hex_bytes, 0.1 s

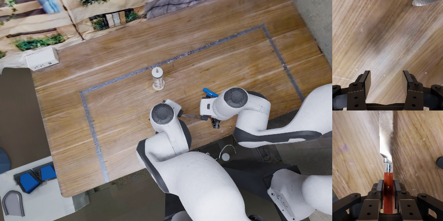R 217 959 175, 0 100 0, 9 0 100, 13. L -11 947 122, 0 100 0, 86 0 -51, 42. Camera 1027, 0 98 21, 100 0 0

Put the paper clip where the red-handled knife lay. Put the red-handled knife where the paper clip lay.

8A17B88138067FE781FFF7577B97FA80080080081F
